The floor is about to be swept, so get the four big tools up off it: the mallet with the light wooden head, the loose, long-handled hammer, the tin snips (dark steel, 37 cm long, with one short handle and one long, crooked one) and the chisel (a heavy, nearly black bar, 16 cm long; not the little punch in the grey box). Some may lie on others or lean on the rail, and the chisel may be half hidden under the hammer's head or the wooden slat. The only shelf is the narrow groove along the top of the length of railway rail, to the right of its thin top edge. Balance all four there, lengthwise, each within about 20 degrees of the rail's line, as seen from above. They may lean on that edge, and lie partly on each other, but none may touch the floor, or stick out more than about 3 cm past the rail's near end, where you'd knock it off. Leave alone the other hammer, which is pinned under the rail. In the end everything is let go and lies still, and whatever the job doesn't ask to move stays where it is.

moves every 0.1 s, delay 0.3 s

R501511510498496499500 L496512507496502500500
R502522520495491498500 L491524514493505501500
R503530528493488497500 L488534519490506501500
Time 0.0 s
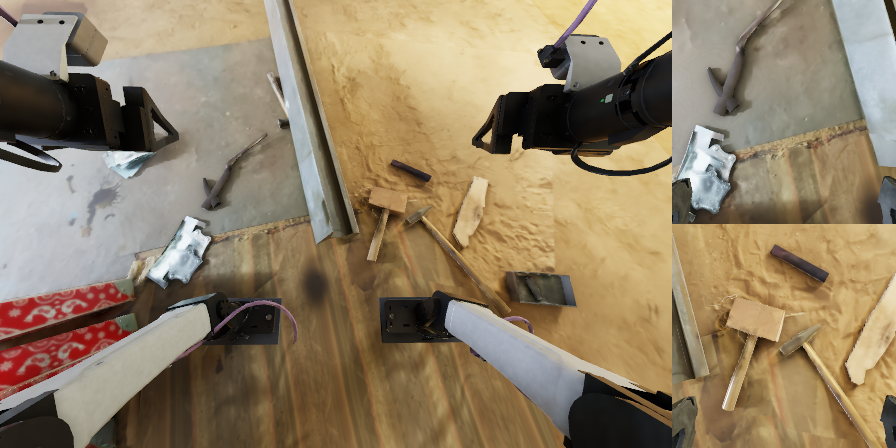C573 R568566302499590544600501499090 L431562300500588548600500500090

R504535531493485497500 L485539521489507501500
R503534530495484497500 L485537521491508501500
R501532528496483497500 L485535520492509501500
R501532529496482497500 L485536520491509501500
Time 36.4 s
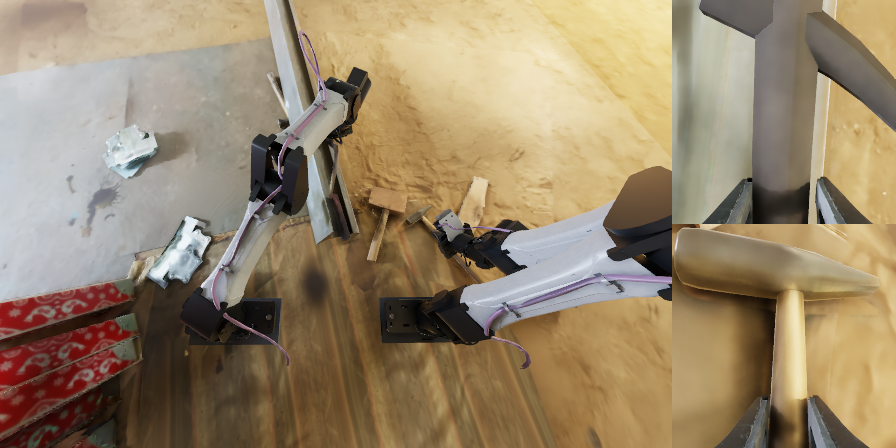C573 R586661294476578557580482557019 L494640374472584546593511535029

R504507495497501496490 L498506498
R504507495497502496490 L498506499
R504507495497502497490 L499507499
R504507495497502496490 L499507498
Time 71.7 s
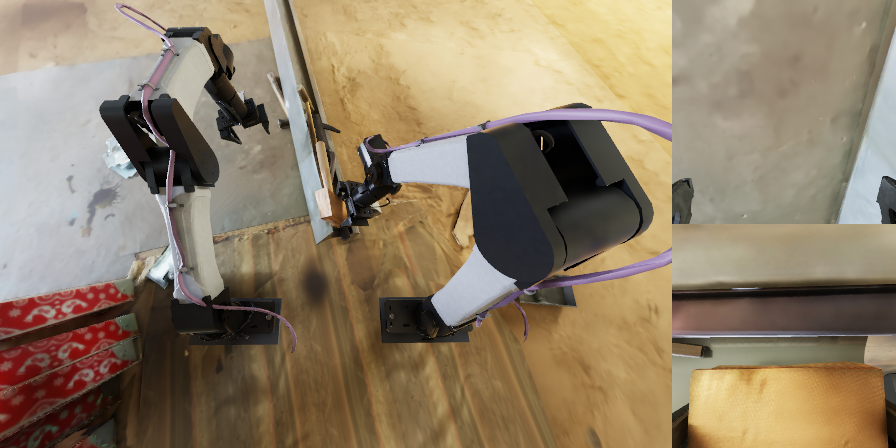C573 R504638299443581486523499403077 L438631360511599504593488534089

R506517490496499498490
R506515490496499498490
R504510492497499498490
R502506493
R502503495
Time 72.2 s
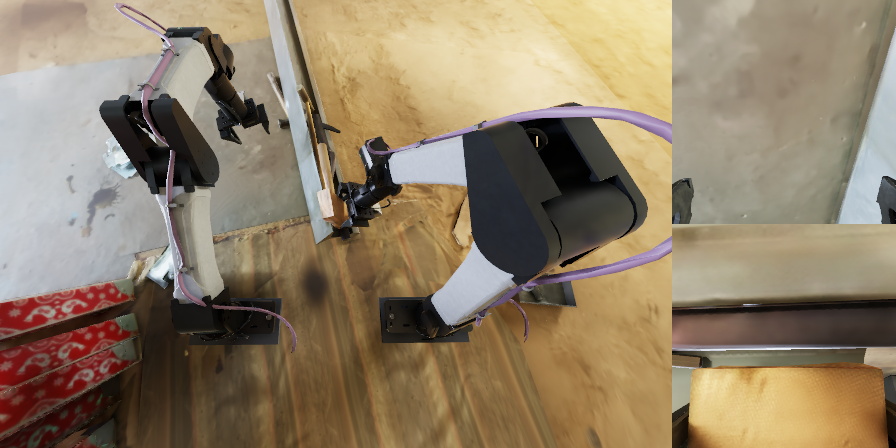C573 R505640299443581486522498402077 L438631360511599504593488534089

R501502495
R501502496
R501502496
R501502496
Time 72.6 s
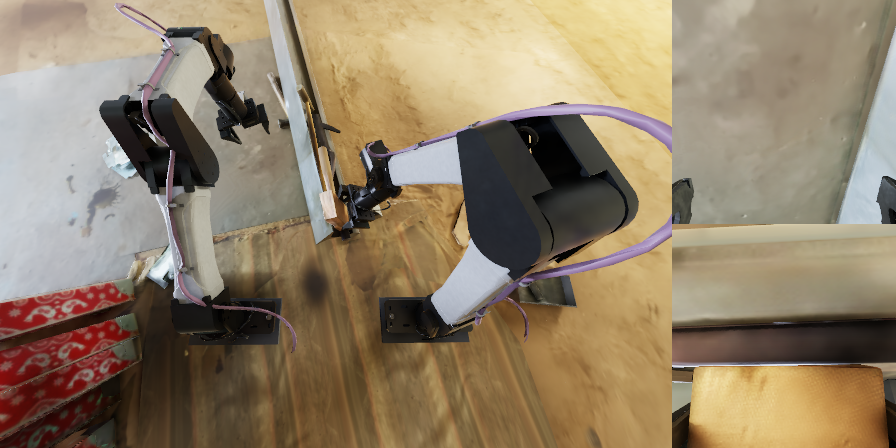C573 R506642298443581485522497403077 L438631360511599504593488534089

R501501496
R501502496
R501501497
R501501497
R501501497
R501501497
R501501498500500499514
R501500499500500500507
R500500499500500500513
R502499504
R503499505
R503499507
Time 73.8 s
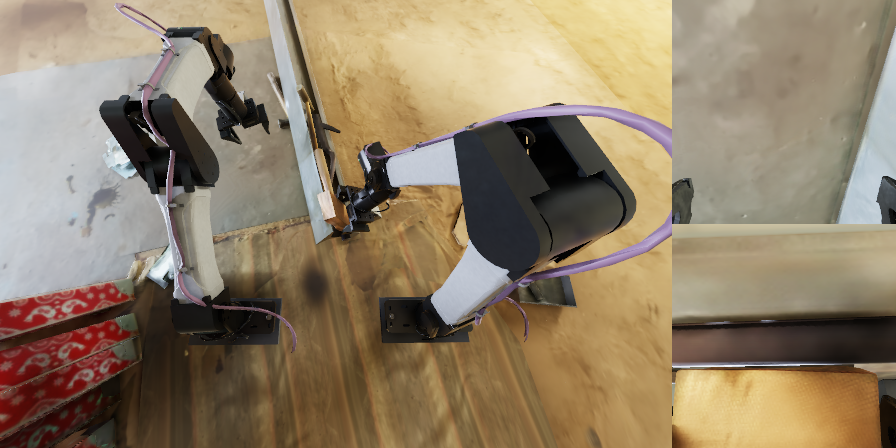C573 R505642297443581483524497403086 L438631360511599504593488534089

R503499507
R503499507
R506494507
R508489507
R513481508
R515473509501500499500
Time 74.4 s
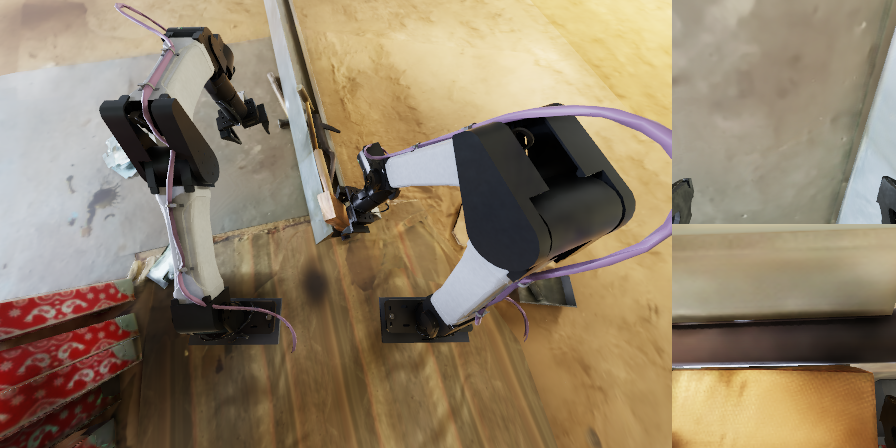C573 R505643296444581483524496403089 L438631360511599504593488534089

R522460511502500500500
R528450513503500501500
R538444514504499501500
R545443513503498501500
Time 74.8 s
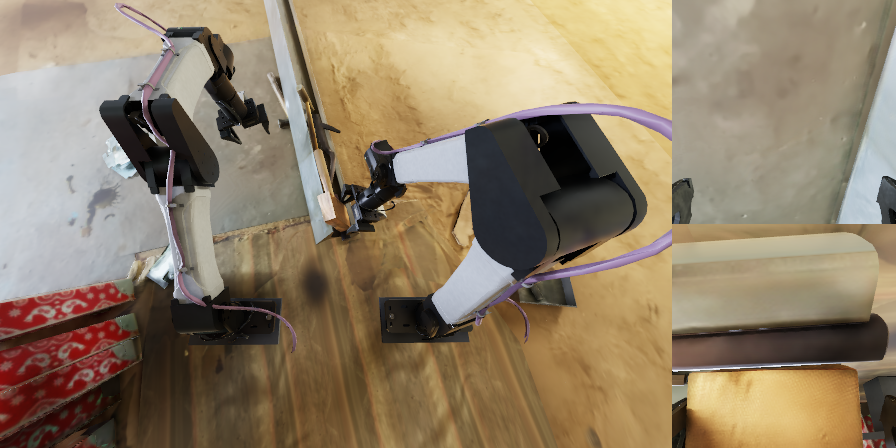C573 R509640297444581482522494403089 L438631360511599504593488534089

R539454507502497501500
R529467501500496500500
R519477495500496500500
R513481497500496500500
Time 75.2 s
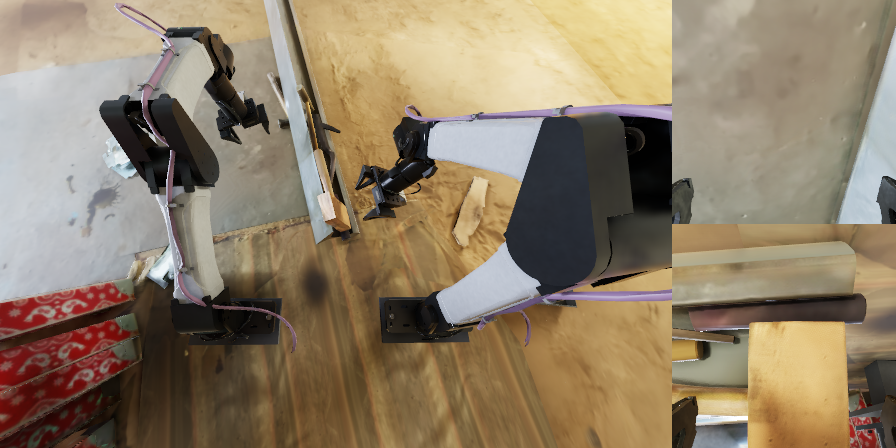C573 R521626304442581486519497402089 L438631360511599504593488534089

R512483501502497499500
R512484505503498499500
R511486505503499499500
R511487504
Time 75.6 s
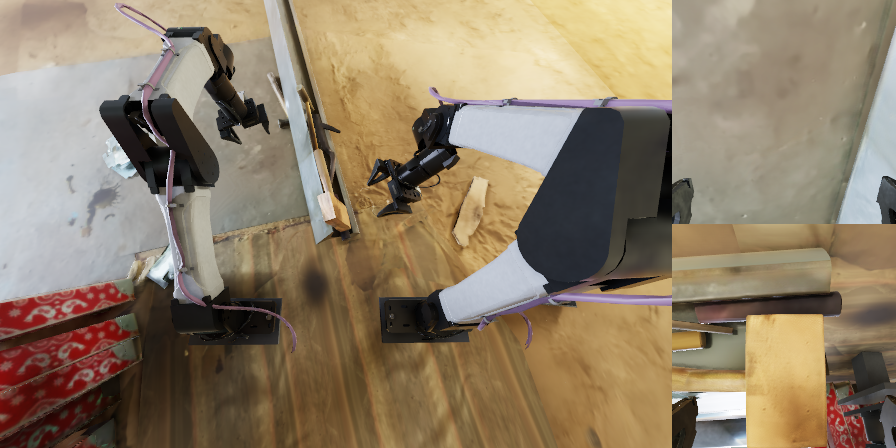C573 R527621303442580483522495403089 L438631360511599504593488534089

R511488505
R510488505
R507490505503499498500
R505492504
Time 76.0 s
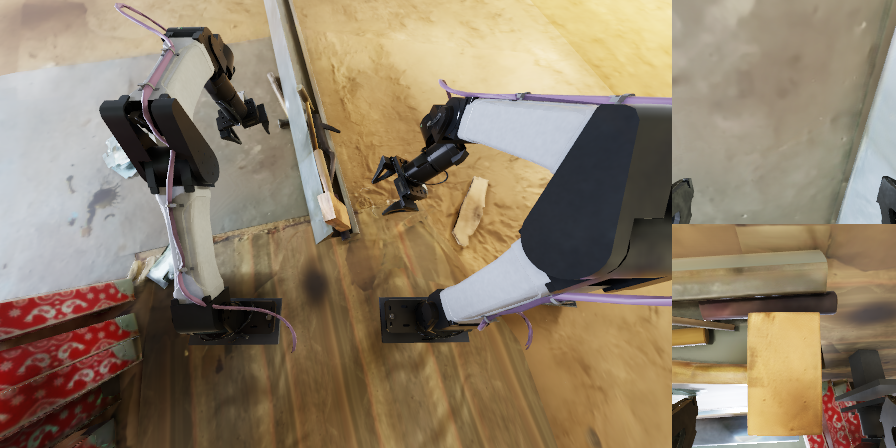C573 R530619303442579483522495403089 L438631360511599504593488534089

R504492504
R504492504
R503492505
R503493505
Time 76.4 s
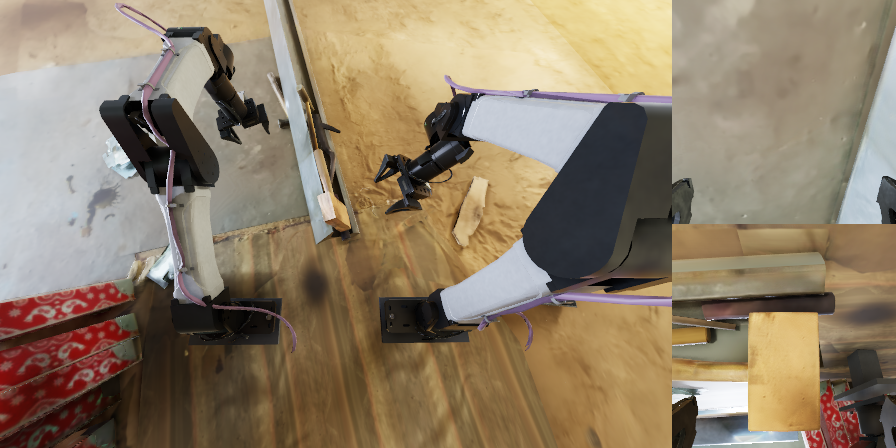C573 R531618303442579483523496403089 L438631360511599504593488534089

R503494504
R502495502
R502496501
R501496501
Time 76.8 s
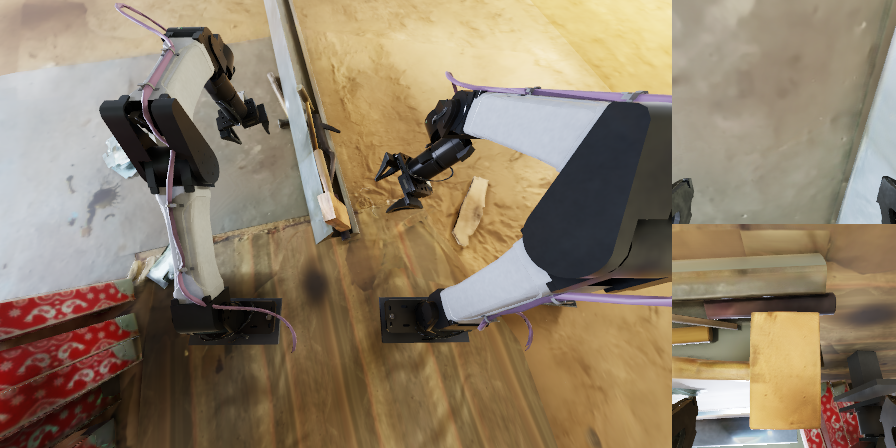C573 R532617304442580483523496403089 L438631360511599504593488534089

R500497501
hold
hold
hold
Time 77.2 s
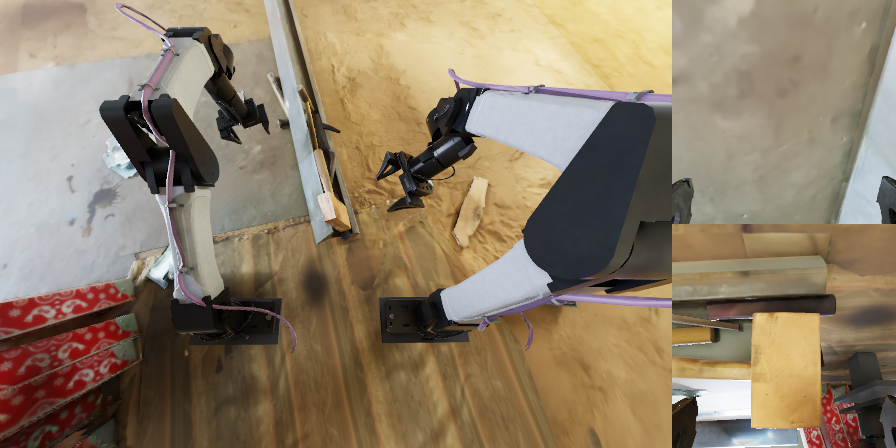C573 R532616304443581484523497403089 L438631360511599504593488534089

hold
hold
hold
hold
